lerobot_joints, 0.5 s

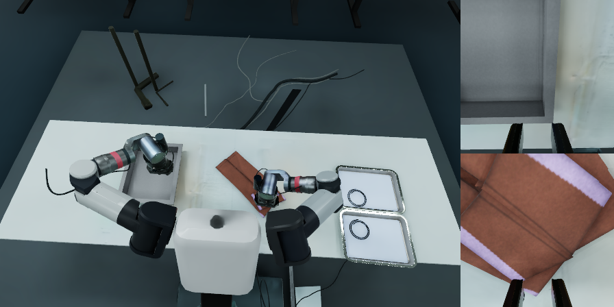R joints -70 -62 86 -111 -59 66 -6, 236 -212 43, -8 -7 -99, -11 -99 8, 25. L joints -76 92 -68 -115 87 69 43, 319 310 205, 0 0 -100, 0 -100 0, 25. Camera -166 -33 1343, 47 2 -88, 5 -100 1
{"right_j1.pos": -70.2, "right_j2.pos": -61.5, "right_j3.pos": 86.4, "right_j4.pos": -111.5, "right_j5.pos": -59.2, "right_j6.pos": 65.7, "right_j7.pos": -6.3, "right_grip.pos": 54, "left_j1.pos": -75.7, "left_j2.pos": 91.8, "left_j3.pos": -67.7, "left_j4.pos": -115.3, "left_j5.pos": 86.6, "left_j6.pos": 69.3, "left_j7.pos": 42.9, "left_grip.pos": 55}

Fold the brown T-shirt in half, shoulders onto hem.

{"right_j1.pos": -61.7, "right_j2.pos": -70.6, "right_j3.pos": 81.9, "right_j4.pos": -114.2, "right_j5.pos": -67.6, "right_j6.pos": 54.4, "right_j7.pos": 6.7, "right_grip.pos": 55, "left_j1.pos": -75.7, "left_j2.pos": 91.8, "left_j3.pos": -67.7, "left_j4.pos": -115.3, "left_j5.pos": 86.6, "left_j6.pos": 69.3, "left_j7.pos": 42.9, "left_grip.pos": 55}
